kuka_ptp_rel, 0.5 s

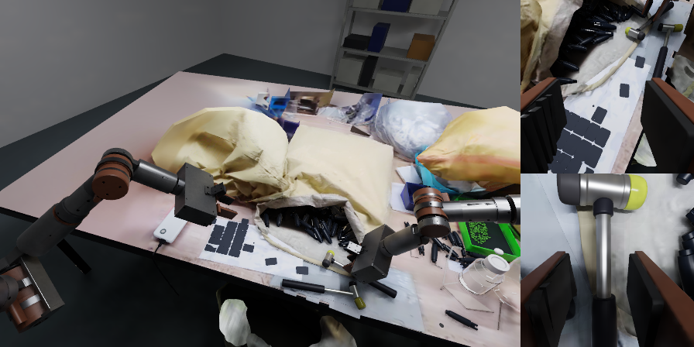R joints -20 42 -11 -102 63 45 20, 519 -285 60, 21 32 -92, 84 -55 0, 30. L joints -120 -78 131 -114 -44 76 9, 582 69 244, 15 -73 -66, -98 -20 0, 41. Torso joints 465. Base. Camera 152 -2 751, 74 -2 -67, -1 -100 1

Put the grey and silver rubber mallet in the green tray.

R: PTP_REL {A1 -2.34, A2 1.65, A3 0.03, A4 2.59, A5 -1.71, A6 -1.65, A7 0.20}
R: GRIP(30.2)
L: GRIP(40.3)
